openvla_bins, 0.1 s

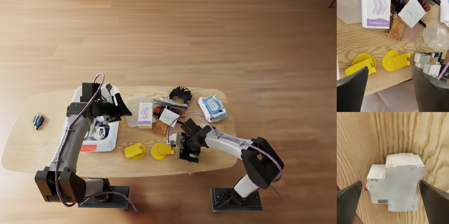R 116 213 967, -32 48 82, 13 -83 54, 85. L -203 16 854, 43 -5 90, 84 -35 -42, 64. Camera 961, 0 -53 -85

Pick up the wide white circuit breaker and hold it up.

128 128 128 128 128 128 251 128 128 128 127 128 128 187
